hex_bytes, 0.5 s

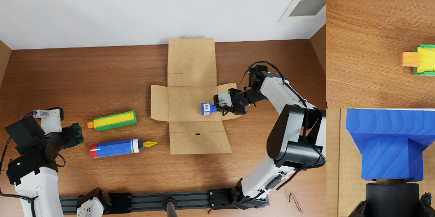R 244 734 296, -53 85 2, -4 -5 100, 25. L -337 626 166, -13 82 56, 97 0 23, 82. Camera 797, -1 93 37, 100 1 0

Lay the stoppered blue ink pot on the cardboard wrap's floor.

7BD7FE8728057F9803DAB8008008008008008002F8
